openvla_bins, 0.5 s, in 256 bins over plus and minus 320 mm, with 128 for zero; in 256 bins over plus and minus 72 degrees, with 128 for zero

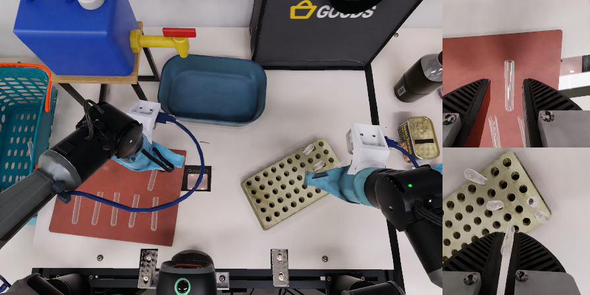R 227 66 611, -2 4 100, 99 11 2, 9. L -152 37 668, 1 25 97, 98 18 -5, 31. Camera 849, 0 -28 -96

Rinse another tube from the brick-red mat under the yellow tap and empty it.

129 128 129 127 128 128 0 128 129 129 128 128 128 85
